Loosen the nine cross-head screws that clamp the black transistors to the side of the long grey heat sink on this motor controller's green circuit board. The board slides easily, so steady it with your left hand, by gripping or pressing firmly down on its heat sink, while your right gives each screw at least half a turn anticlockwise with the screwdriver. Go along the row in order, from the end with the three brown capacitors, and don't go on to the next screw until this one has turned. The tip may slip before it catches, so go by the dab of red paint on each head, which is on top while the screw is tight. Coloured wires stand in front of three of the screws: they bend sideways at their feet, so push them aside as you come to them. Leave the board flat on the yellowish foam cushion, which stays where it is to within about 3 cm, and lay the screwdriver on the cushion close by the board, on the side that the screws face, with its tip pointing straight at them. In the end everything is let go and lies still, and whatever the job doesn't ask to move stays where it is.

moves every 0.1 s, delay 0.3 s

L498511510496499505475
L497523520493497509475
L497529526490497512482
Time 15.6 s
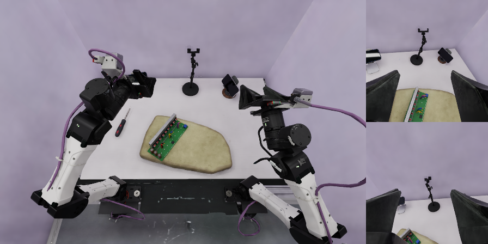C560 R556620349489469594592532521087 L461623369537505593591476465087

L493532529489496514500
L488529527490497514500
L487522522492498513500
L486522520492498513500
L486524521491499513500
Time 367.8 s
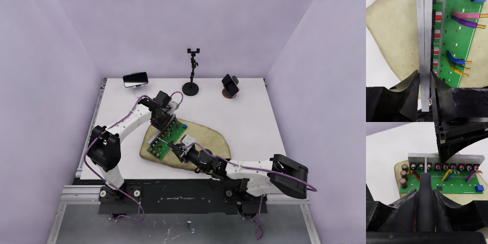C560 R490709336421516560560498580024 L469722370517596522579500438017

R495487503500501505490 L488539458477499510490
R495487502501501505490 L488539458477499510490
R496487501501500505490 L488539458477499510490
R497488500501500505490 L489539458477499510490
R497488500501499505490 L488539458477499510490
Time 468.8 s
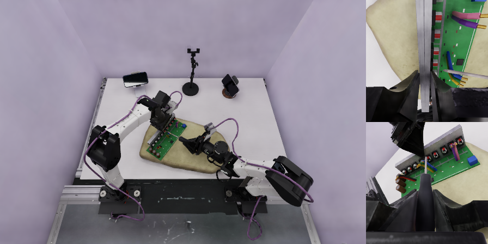C560 R503713345425513564557561554024 L469722371516596523580501440017

R501519500481502507490 L491539456477501509490
R499516499489500503490 L491539456477501509490
R498512499493499501490 L492539457477501509490
R497508498496499500490 L491539457476501509490
R496507499497498500490 L491539457476501509490
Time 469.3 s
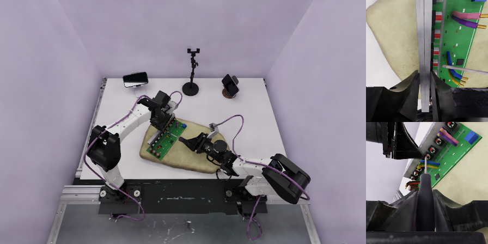C560 R503716346427519566548583528024 L469722371516596523580501440017

R495507499497498500490 L491539457476501509490
R495507500497499500490 L491539456476501509490
R495506499497498500490 L491539456476501509490
R495505499 L491539456476501509490
R495505501 L491539456476501509490
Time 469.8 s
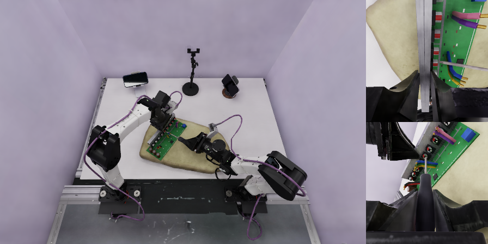C560 R502718346428520566548584527024 L469722371516596523580501440017

R500500500500500500490 L491539456476501509490
L491539456477501509490
R501500499 L491539456477501509490
R501500498 L491539456477501509490
R502500498 L492539457477501509490
R502500498 L491539457476501509490
R505500497 L491539457476501509490
R507499495500498501490 L491539457476501509490
R507500495 L491539456476501509490
R508502494501498499490 L491539456476501509490
R508506491502497497490 L491539456476501509490
R508509488506495493490 L491539456476501509490
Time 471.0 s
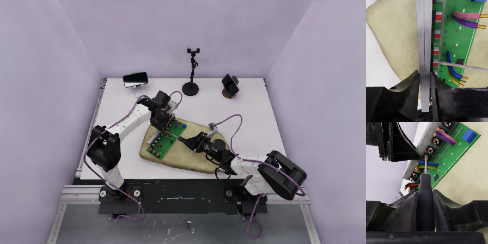C560 R503716347427518566546584528024 L469722371516596523580501440017

R510512487509494489490 L491539456476501509490
R507514487513493485490 L491539456477501509490
R504514487517492483490 L491538456477501509490
R503515488524490477490 L491539456477501509490
R503516489530488473490 L492539457476501509490
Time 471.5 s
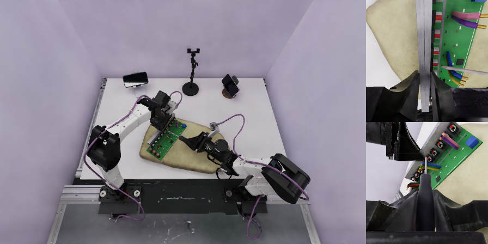C560 R504714346426515566548580537024 L469722371516596523580501440017

R502514488535486470490 L492539457476501509490
R501512488538485469490 L491539457476501509490
R499510486535486472490 L491539456477501509490
R498509485532487476490 L491539456477501509490
R499509488509494491490 L491539456476501509490
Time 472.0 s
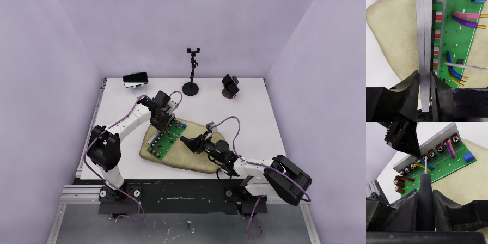C560 R505715346424513563561547564024 L469722371516596523580501440017

R502509491489501505490 L491539457476501509490
R502510492472506516490 L491539457476501509490
R503510492462508523490 L491539456476501509490
R503511493456510526490 L491539456477501509490
R504513493453510528490 L491539456477501509490
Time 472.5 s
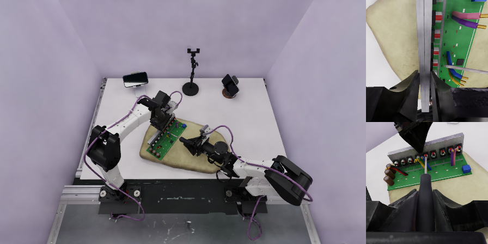C560 R504715345422512561562533572024 L469722371516596523580501440017

R503515495457509524490 L491539456477501509490
R502515497462508521490 L492539457477501509490
R501517498473505513490 L491539457476501509490
R500518499482502507490 L491539457476501509490
R499516499489501502490 L491539457476501509490
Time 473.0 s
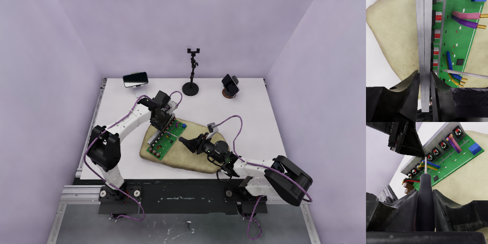C560 R503714345425515565551576541024 L469722371516596523580501440017

R498513499493499500490 L491539456476501509490
R497509498495499500490 L491539456476501509490
R496509499496499500490 L491539456476501509490
R495509499496498499490 L491539456476501509490
R495509500497498499490 L491539456476501509490
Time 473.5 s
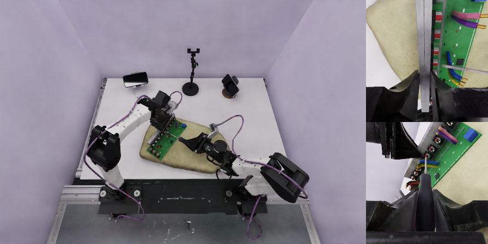C560 R503716346427518566547584528024 L469722371516596523580501440017

R495508500497498499490 L491539456477501509490
R495508499497498499490 L491539456477501509490
R500500500500500500490 L491539456476501509490
L492539457476501509490
R501500500 L492539457476501509490
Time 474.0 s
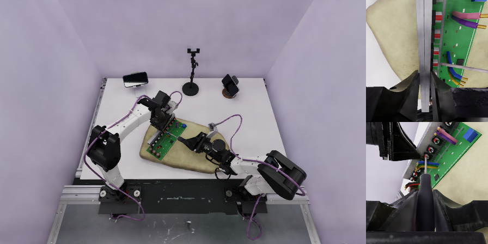C560 R502717346427519566547584527024 L469722371516596523580501440017

R501500498 L491539456476501509490
R502500497 L491538456477501509490
R502500497 L491538456477501509490
R504499496 L491539456477501509490
R507498495499499500490 L491539456476501509490
R507500495 L491539457476501509490
R507505494500498497490 L492539457476501509490
R508511493500497495490 L491539456476501509490
R509514492504495490490 L491539456476501509490
R511514491508494487490 L491539456477501509490
